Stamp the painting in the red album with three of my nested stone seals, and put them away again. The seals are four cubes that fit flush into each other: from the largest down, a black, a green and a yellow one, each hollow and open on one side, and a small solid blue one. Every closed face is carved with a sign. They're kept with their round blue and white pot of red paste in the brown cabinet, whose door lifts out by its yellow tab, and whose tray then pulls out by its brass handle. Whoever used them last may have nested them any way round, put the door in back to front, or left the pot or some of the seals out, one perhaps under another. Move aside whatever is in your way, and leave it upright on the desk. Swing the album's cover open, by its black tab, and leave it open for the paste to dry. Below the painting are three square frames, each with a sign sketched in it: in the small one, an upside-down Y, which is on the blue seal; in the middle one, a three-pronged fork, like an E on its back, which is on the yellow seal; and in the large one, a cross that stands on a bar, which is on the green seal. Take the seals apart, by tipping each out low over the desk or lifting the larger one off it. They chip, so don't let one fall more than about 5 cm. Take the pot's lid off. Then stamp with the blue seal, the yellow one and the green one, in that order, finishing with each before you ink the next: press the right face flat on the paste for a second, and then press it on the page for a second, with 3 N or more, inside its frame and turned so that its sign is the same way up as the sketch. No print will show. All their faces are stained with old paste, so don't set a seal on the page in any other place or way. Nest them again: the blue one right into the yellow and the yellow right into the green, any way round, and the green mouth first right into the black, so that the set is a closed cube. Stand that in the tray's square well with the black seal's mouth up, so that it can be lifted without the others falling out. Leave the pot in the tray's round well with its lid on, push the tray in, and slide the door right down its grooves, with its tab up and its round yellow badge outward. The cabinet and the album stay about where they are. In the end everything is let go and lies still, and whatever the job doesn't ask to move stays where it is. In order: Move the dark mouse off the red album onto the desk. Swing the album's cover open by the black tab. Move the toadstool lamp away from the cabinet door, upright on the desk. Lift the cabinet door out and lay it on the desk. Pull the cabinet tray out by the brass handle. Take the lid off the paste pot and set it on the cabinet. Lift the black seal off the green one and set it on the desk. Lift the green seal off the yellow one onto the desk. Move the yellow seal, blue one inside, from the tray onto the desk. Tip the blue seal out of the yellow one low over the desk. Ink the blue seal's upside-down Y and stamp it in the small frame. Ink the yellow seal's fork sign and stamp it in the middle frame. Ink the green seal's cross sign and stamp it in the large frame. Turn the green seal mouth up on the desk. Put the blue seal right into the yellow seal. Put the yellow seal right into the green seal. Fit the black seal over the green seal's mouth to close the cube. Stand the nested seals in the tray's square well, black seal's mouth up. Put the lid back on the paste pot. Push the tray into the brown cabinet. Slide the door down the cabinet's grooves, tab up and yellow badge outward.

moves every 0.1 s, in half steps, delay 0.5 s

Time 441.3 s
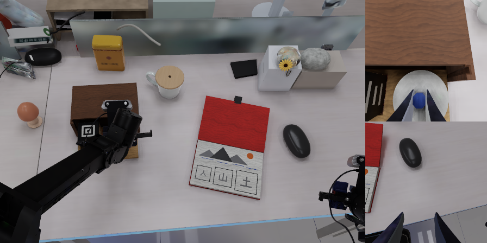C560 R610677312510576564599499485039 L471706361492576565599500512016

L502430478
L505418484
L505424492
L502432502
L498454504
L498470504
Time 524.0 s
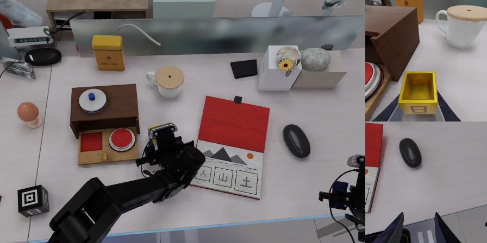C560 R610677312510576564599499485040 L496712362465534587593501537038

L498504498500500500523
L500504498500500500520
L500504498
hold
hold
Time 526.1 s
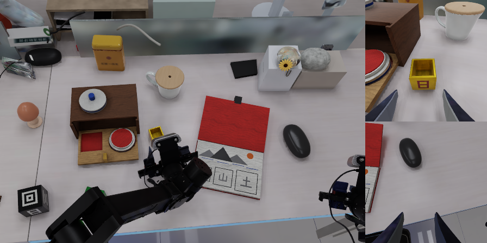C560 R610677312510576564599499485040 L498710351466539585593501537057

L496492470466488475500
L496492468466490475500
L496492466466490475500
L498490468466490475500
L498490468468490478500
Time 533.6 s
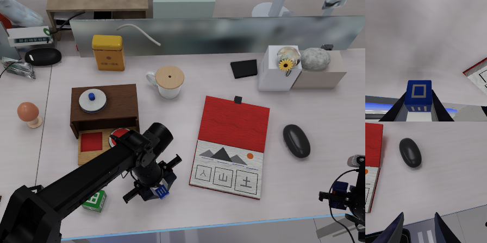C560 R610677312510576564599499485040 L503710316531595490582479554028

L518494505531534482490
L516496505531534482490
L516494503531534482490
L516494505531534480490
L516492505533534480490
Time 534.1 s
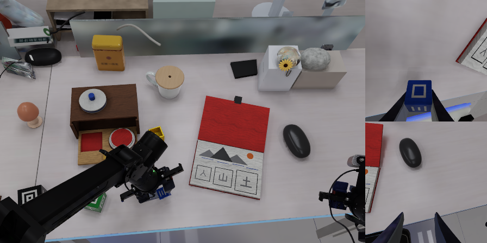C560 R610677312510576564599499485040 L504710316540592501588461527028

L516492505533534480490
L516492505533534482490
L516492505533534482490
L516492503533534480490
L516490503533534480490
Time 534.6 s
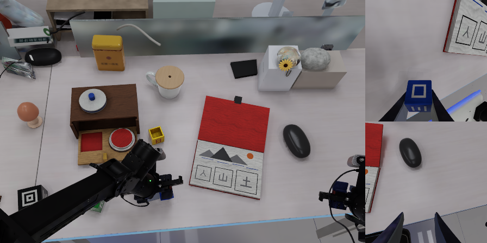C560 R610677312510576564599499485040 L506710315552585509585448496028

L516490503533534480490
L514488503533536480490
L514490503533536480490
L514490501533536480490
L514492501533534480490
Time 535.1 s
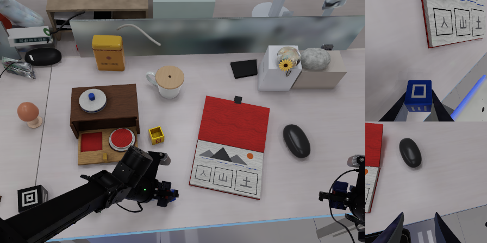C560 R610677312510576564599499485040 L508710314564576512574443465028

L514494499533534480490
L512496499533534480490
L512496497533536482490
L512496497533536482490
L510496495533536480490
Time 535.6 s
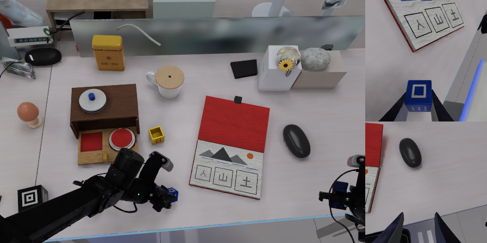C560 R610677312510576564599499485040 L510709314575565511555446436028

L510498495531536480490
L510498495531536480490
L510496495533536480490
L510492495533536480490
L508492495533536480490
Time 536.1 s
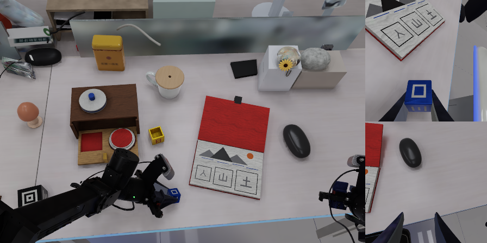C560 R610677312510576564599499485040 L511709313584554504531458415028

L508494495531534480490
L507498492531534480490
L509498493531536480490
L506502496527532482490
L506506498521526483490
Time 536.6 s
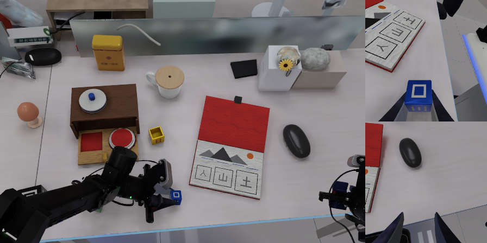C560 R610677312510576564599499485040 L513709312589545494507474404028

L502512496513516489490
L502512496507510492490
L502512498502506494490
L502510498500506494490
L500508498500504494490
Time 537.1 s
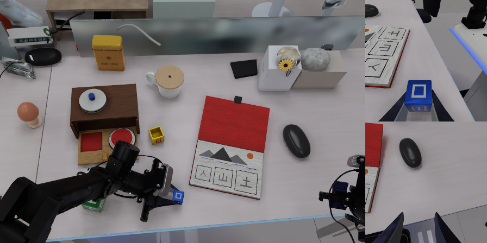C560 R610677312510576564599499485040 L514710313591538482481496402028

L500508496501504492490
L500504496501504492490
L500504496500504494490
L500500496500504494490
L500500496500504494490
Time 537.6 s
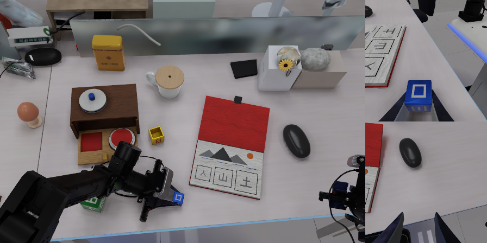C560 R610677312510576564599499485040 L514714313590538480479499402028

L500498496500504494490
L500498496500504494490
L500498496500504494490
L500498496500504494490
hold
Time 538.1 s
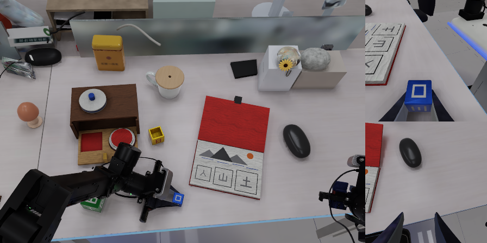C560 R610677312510576564599499485040 L514715313591537480479499402028

hold
hold
hold
hold
hold
L500500500500500500523
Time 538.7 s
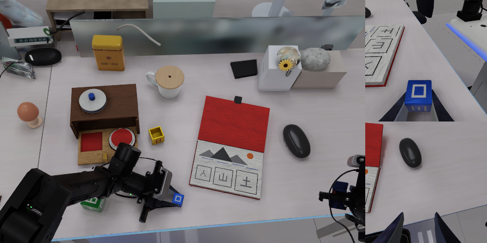C560 R610677312510576564599499485040 L514715312591535478477500403028

L500500500500500500523
L500500500500500500520
hold
hold
hold
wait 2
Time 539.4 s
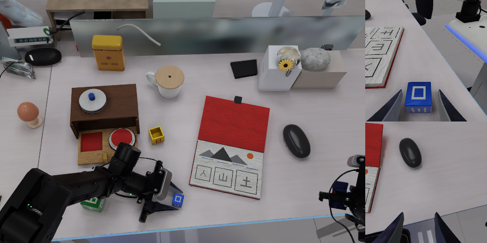C560 R610677312510576564599499485040 L514715312591534478476500403050

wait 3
L490496499
L482492497
L468476506500498500500
L459460515
L469458518498490502500
L485462515496482504500
L502476506493470508500
L506486504491462511500
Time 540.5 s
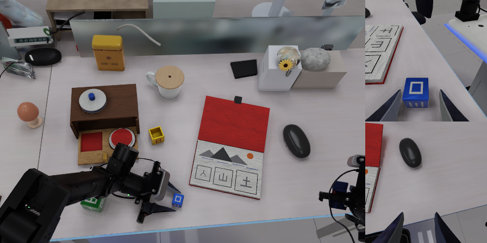C560 R610677312510576564599499485040 L512714312591535478477499403050

L510488503491460511500
L508488505491458509500
L506490502491458509500
L504492502493458510500
L504492502493458510500
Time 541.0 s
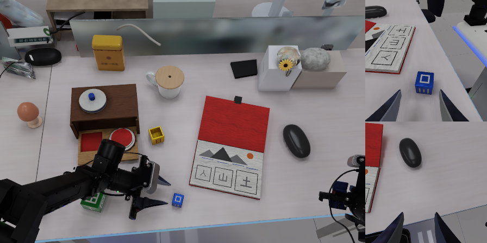C560 R610677312510576564599499485040 L507708314592539490491497400050

L504494502493456510500
L504494502493456510500
L502496502493456510500
L500496502491456509500
L500496502491456509500
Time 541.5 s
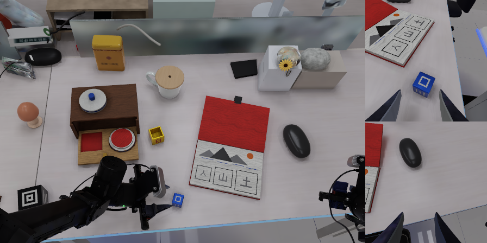C560 R610677312510576564599499485040 L508708313586549515522491403050

L498498500491456511500
L498500498491456511500
L500496498491456509500
L500492500493456510500
L498492500493454510500
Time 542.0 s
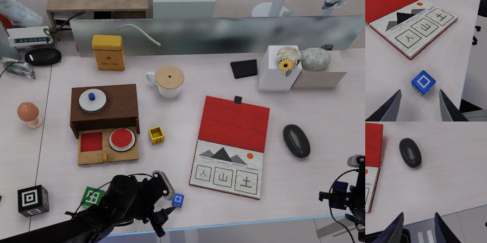C560 R610677312510576564599499485040 L509708311571559539554490416050

L498494498493454510500
L500496498493454510500
L500498496491456511500
L502496498493460510500
L502494498495464510500
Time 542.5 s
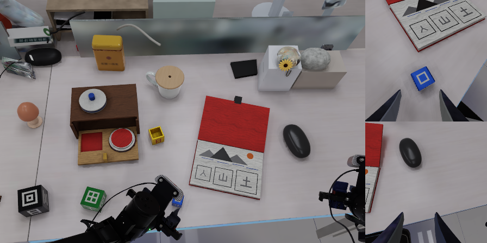C560 R610677312510576564599499485040 L509709309552568552575492435050

L502494500497468508500
L502494500497472508500
L502494502498476506500
L500496502500484504500
L496496504502490502500
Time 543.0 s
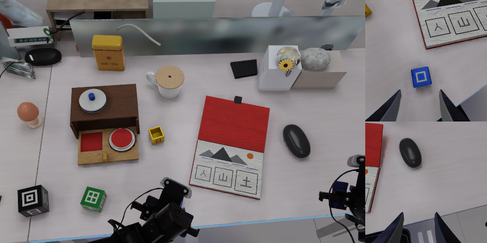C560 R610677312510576564599499485040 L511708308529575560592497460050

L496496504504494500500
L498494506504496500500
L500492506
L500492506
L500494504
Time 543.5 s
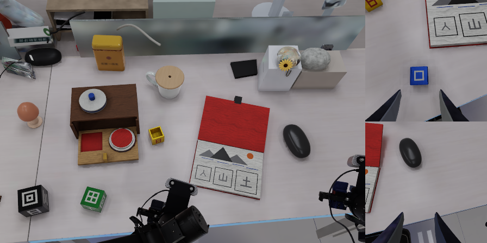C560 R610677312510576564599499485040 L512708307516578561597500474050

hold
hold
L503506508
L507512515
L508528525
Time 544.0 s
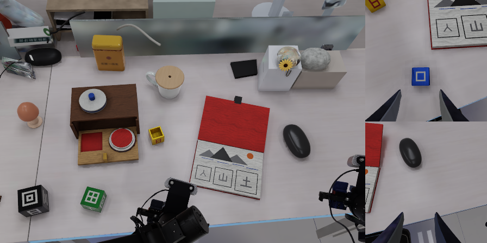C560 R610677312510576564599499485040 L512707308515577562597501476050

L510536529502498498500
L508536525
L507530521
L503518512
L500514504
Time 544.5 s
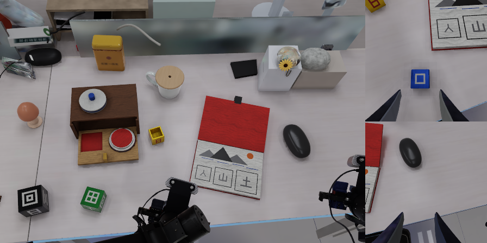C560 R610677312510576564599499485040 L512709309514577562597501477050

L500506500498504500460
L500504500498504500460
L502504498498502500464
L502504498498502500474
L500504498498502500473
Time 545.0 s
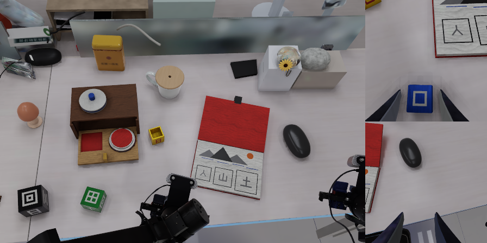C560 R610677312510576564599499485040 L513716314513576564598501479050

L500504498498502500473
L500498498
L498494496
L498480496
L498466498
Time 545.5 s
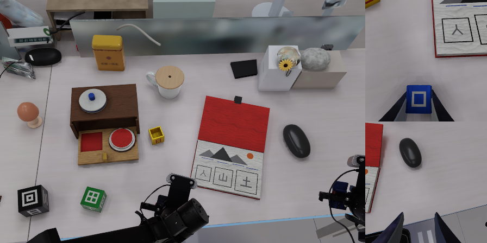C560 R610677312510576564599499485040 L513716314514576563598501478028

L502462502
L504462504
L502476502
L500484502
L502488502
L502488502
L502490502
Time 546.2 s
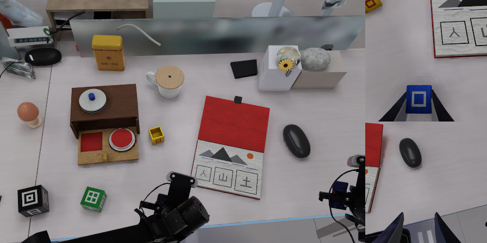C560 R610677312510576564599499485040 L513712314514577562597501477028

L502488502
L502490502
L502494502
hold
hold
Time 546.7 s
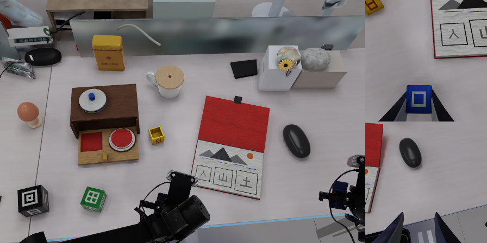C560 R610677312510576564599499485040 L513711314513578562597501477028

hold
L493492510502504500490
L485486519502506500490
L469476536500510500490
L459474545500514500490
L463476541500516500490
L463482543500518500490
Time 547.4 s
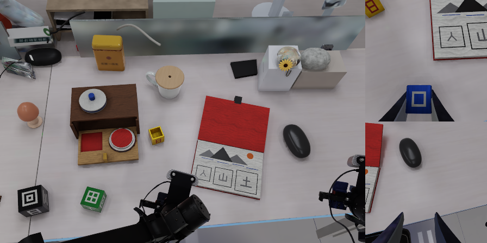C560 R610677312510576564599499485040 L513709314514577562597501476028

L461484545498520500490
L461486543498516500490
L463492543500518500490
L463498547500520500490
L465498546500518498490
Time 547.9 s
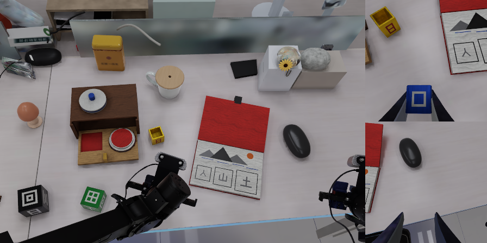C560 R610677312510576564599499485040 L504703324520576562595501468028

L463498545500518498490
L463500547500522498490
L465502546500518498490
L463504545500518498490
L465504548500522498490
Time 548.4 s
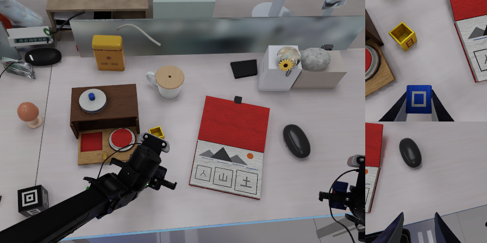C560 R610677312510576564599499485040 L492701335524577559591502459028

L465504544500520498490
L465506542498518498490
L469506538498518498490
L471506536498516498490
L484506521498512498490
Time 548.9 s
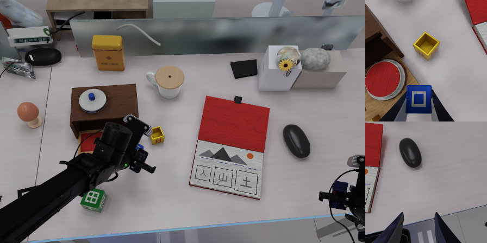C560 R610677312510576564599499485040 L482701347532577555586502449028

L495514514498510496490
L497520512496510496490
L497516512498508496490
L500512506498504496490
L506512500498504496490
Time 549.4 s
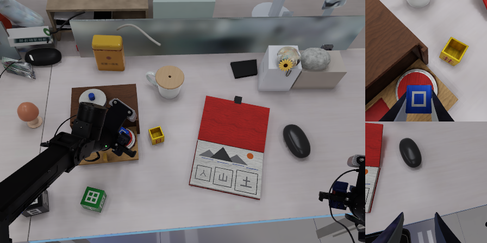C560 R610677312510576564599499485040 L473701357535577553581503442028

L508512501500504494490
L508510499500504494490
L508514497498504496490
L506518496
L504520494
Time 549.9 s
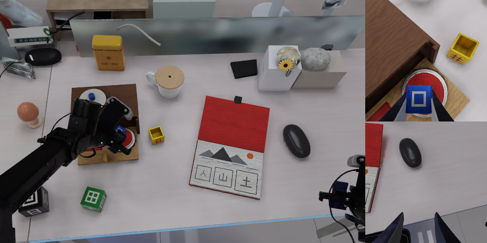C560 R610677312510576564599499485040 L471704358537578551580502440028

L503520490494502498490
L503516492494502498490
L503514492494502498490
L504512494
L504510494
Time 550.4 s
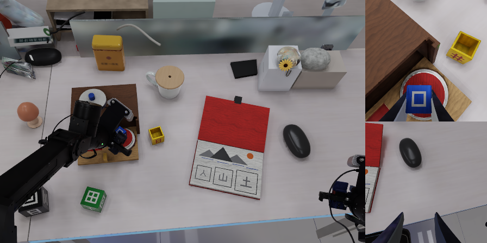C560 R610677312510576564599499485040 L471706358537578551579502439028

L504510494
L504510494
L504512494
L502510494
L502510494
L502508494
L502508496
L502508496
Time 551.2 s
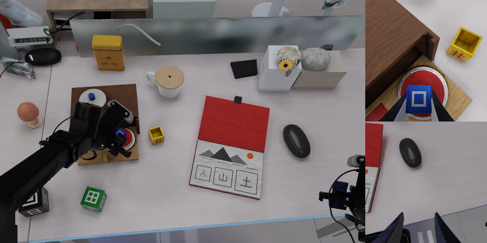C560 R610677312510576564599499485040 L471707358537578550579501439028

L502508494
L502508494
L502508494
L502508494
L502508494
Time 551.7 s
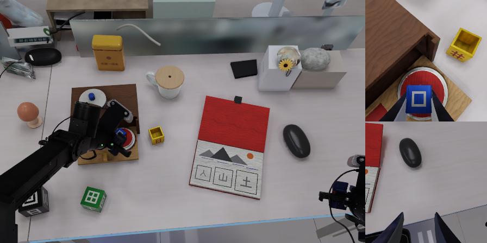C560 R610677312510576564599499485040 L471707358538578550579501439028

L502508494
L503508492
L502508494
L502502494498502500490
L504496494500502498490
L507478492
L511458493502502498490
L527448488502512498490
L543440491508520497490
L559452484508530497490
L570468477506536498490
L553476486506528498490
L551484486506528498490
L558486480506532498490
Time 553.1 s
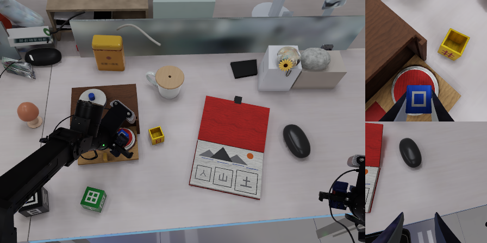C560 R610677312510576564599499485040 L474704355540579546576499435028

L549484485506526498490
L555482482506530496490
L560484480506534498490
L549484485506526498490
L554484480504528496490
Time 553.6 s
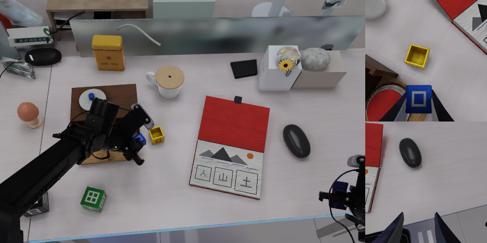C560 R610677312510576564599499485040 L487701350550579536559499419028

L560484480506532496490
L549484485506528496490
L556486480504530496490
L562486478504534498490
L547488483504526496490
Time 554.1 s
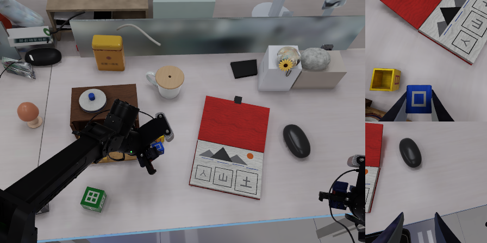C560 R610677312510576564599499485040 L501701344558578522538499407028

L552496478502530496490
L555502484504530496490
L549500485504526496490
L545498481504526496490
L539494489504522496490
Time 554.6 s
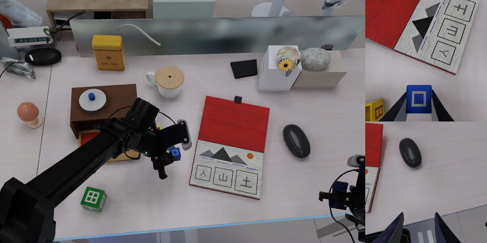C560 R610677312510576564599499485040 L514701338562578508514499401028

L535496492504520496490
L533496490502518496490
L527492494502514494490
L518488497502510494490
L514486499502508496490
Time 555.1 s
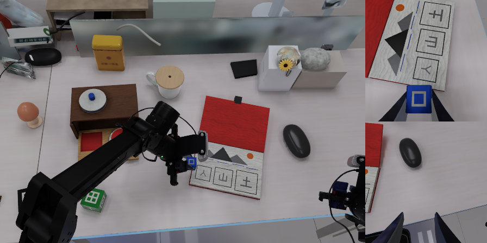C560 R610677312510576564599499485040 L524705335562578496495499400028

L516486499502508496490
L518488497502508496490
L520490495502508494490
L518488497502508494490
L512486499502506494490
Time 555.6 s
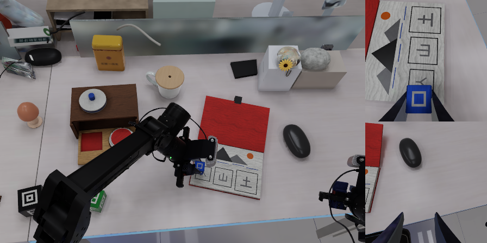C560 R610677312510576564599499485040 L529707333562578490486499401028

L508484501502504496490
L506482502
L504484502
L504484502
L504484502
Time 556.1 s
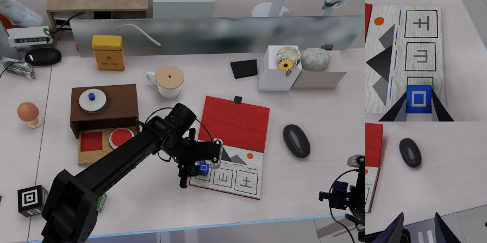C560 R610677312510576564599499485040 L531708332561578487481499402028

L504484502
L504486502
L502488502
L500492502
L500494502
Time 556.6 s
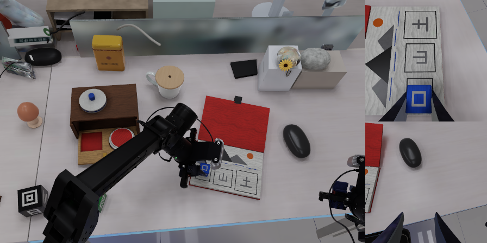C560 R610677312510576564599499485040 L532708332561578486480498402028

hold
hold
hold
hold
hold
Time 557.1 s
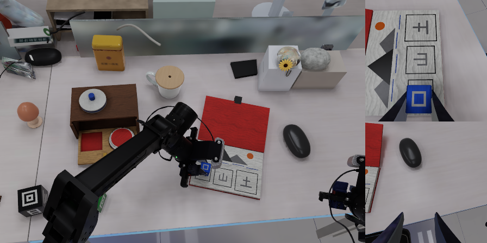C560 R610677312510576564599499485040 L532707332562577487480499402028

L502508502
L504516506
L504524504
L502532502
L498534500498498502490
L498532498
L496528498
L494526498498498504490
L494522498
L496516500
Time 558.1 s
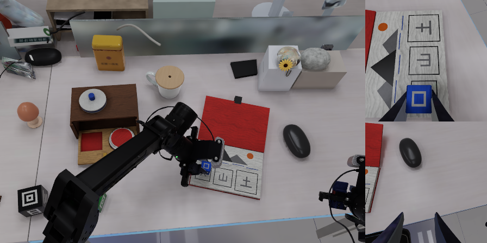C560 R610677312510576564599499485040 L533709333563577488480501402028

L494516500498498506490
L494516500498498506490
L494516500498498506490
L496516500
L496516500
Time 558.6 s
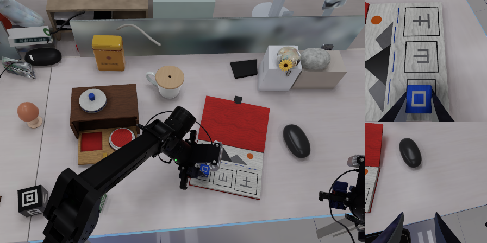C560 R610677312510576564599499485040 L532712333563577488480501402028

L496516502
L496512500
L498508500
L498506500
L498506500
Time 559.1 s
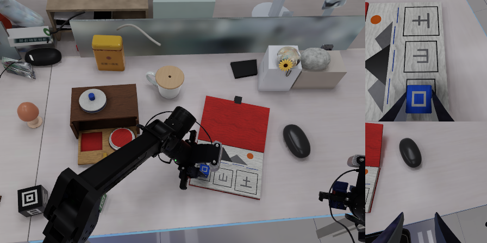C560 R610677312510576564599499485040 L532712333562577488480500402028

L498506500
L498506500
L498506500
L498506500
L498506500
L498504500
L498504500
L498504500
L498504500
L498504500
L500498498
L500492496502500498490
L500474496
L500456496502500496490
L482446497
L466434502500504494490
L445442506501504490490
L433458505501506490490
